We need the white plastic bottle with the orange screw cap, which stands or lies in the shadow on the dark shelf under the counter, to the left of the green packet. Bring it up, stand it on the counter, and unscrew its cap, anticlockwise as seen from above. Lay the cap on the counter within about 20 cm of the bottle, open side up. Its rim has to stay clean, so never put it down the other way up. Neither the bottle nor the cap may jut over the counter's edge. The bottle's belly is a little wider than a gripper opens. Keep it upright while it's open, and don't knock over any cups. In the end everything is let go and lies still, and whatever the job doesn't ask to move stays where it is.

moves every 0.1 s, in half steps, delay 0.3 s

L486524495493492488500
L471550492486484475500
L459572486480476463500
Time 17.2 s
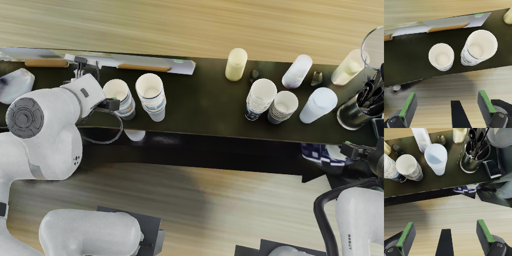C572 R614707304509587548598500481091e571666160 L435706339507587549598502482091e427665188

L455580485477470457500
L455582485475468455500
L457580485475468455500
L457580487475468455500
L457578487473468454500
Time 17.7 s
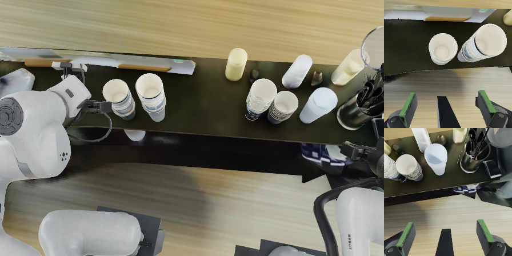C572 R614707304509587548598500481091e571666160 L428717336518589542598482495091e426663190

L457578487473468454500
L455578489473470456500
L455578487473470456500
L455578489473470456500
L451576491475472455500
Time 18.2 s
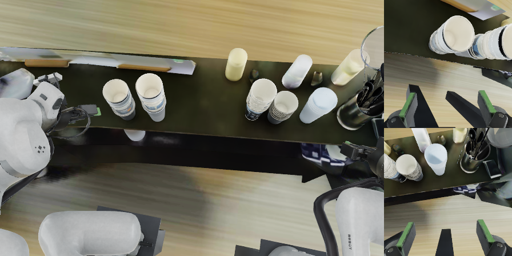C572 R614707304509587548598500481091e571666160 L419734333538587533587454520091e424657198

L447574493475472457500
L446574495475474457500
L448574495475476457500
L450574497475478457500
L448576497475478457500
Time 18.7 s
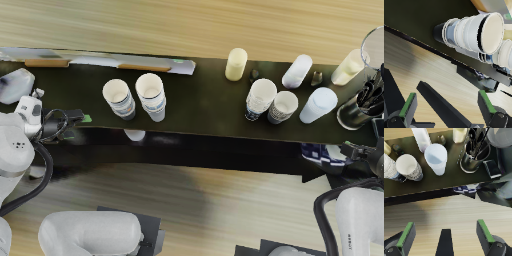C572 R614707304509587548598500481091e571666160 L410750330555578530564437544091e419649211

L444578497473478460500
L442578496473478460500
L447570491474484468500
L446560499481488479500
L436566502479488483500
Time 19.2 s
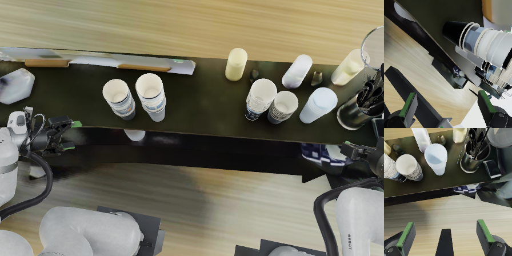C572 R614707304509587548598500481091e571666160 L404762327571563532535429561091e414644234

L428586494473486482500
L427614478464482474500e499628811
L430634464462480464500
L438636464463478458500
L441618478471478456500
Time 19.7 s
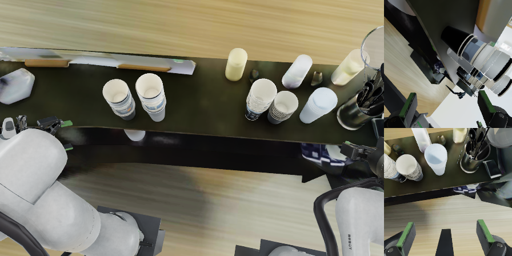C572 R614707304509587548598500481091e571666160 L396768329577552537513430570091e417646275

L443602489477478453500
L442590496479476453500
L442582500477474453500e380638535
L442580502477474453500e385632513
L442576504479472451500
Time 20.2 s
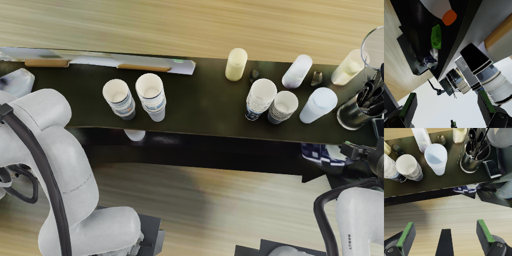C572 R614707304509587548598500481091e571666160 L386790322583539541485446583091e404671305

L451580511479472451500
L461586516479472451500
L475562518486480465500
L494560528490484469500
L506560538490484471500
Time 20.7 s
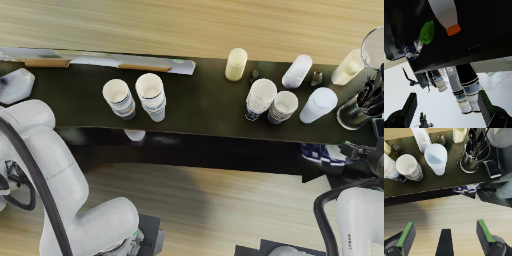C572 R614707304509587548598500481091e571666160 L378808321582522552455469584091e385694308

L513560545490484471500
L525562549490484473500e477560491
L535560550492486474500e484554493
L539560554493486478500
L525546545495488486500
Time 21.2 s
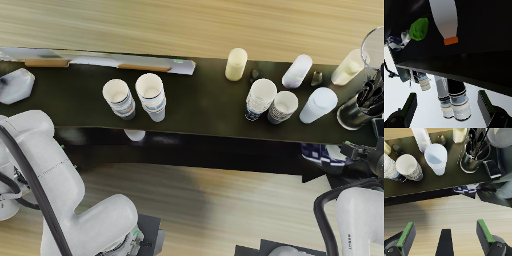C572 R614707304509587548598500481091e571666160 L382821326580513558444484581091e380708308

L531544546495490490500
L535544550496492492500
L545548555494492492500
L537540546496494494500
L543542547496494494500
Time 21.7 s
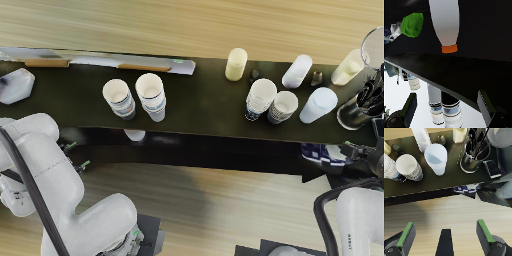C572 R614707304509587548598500481091e571666160 L390829332578508562439491578091e379715309

L547546549494494494500
L551550553494494494500
L545542545494496496500
L539538542496496496500
L530534538496496496500e506518504
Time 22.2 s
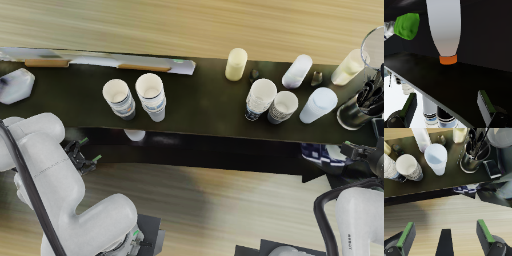C572 R614707304509587548598500481091e571666160 L400837341576505565435496576091e382720311

L526530534496496498500
L520526533
L514522529496496498500
L510518525
L509518523
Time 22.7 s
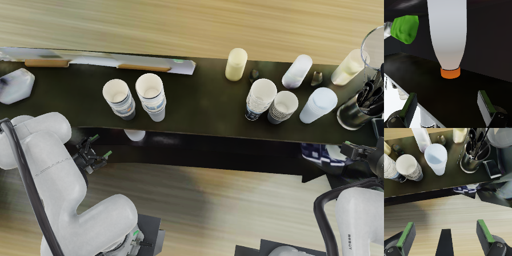C572 R614707304509587548598500481091e571666160 L407842345576505565435498576091e384723312

L509516521
L509516523498496498500
L509516523
L507514520
L503512516
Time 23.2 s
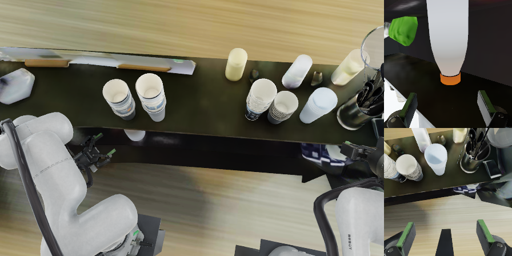C572 R614707304509587548598500481091e571666160 L410844347575505566434499575091e384725313

L499510514
L497508514
L497506514
L497506514
L499506512
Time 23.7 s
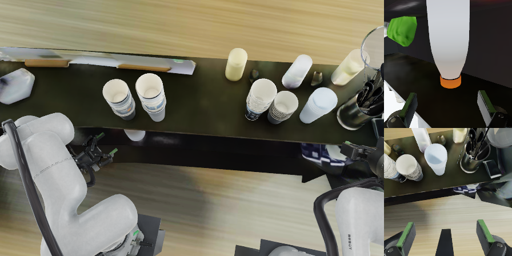C572 R614707304509587548598500481091e571666160 L411845348575504566434499575091e385726313

L499506512
L499506512
L499506512
L499506514
L499504512
L498502508e494496496
L498502504
L498500504
L496498504
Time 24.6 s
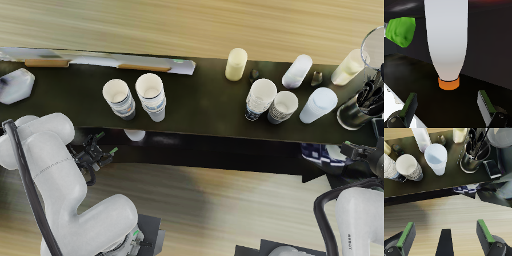C572 R614707304509587548598500481091e571666160 L411846349575505567433500575091e385727313

L496496502
L496496502
L496496502
L496496502
L494496500
